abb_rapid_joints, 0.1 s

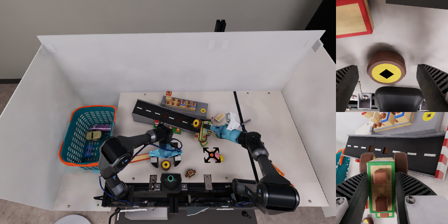R joints -7 64 -29 74 44 -47, 282 -150 150, 58 61 -53, 12 -71 -69, 31. L joints -48 99 -58 -13 64 -45, 132 65 23, -26 -1 -97, 7 -100 -1, 80. Camera -196 35 1006, 56 2 -83, 0 -100 -2
T_ROB_R: MoveAbsJ [-7.0,64.1,-29.3,73.7,44.0,-47.1], vmax, fine, tool0;
T_ROB_R: g_MoveTo 31.5;
T_ROB_L: MoveAbsJ [-48.5,99.0,-57.5,-13.2,64.0,-44.6], vmax, fine, tool0;
T_ROB_L: g_MoveTo 79.6;

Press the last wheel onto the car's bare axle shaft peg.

T_ROB_R: g_MoveTo 0.0;
T_ROB_L: MoveAbsJ [-48.4,98.9,-57.4,-13.0,63.8,-44.7], vmax, fine, tool0;
T_ROB_L: g_MoveTo 80.9;
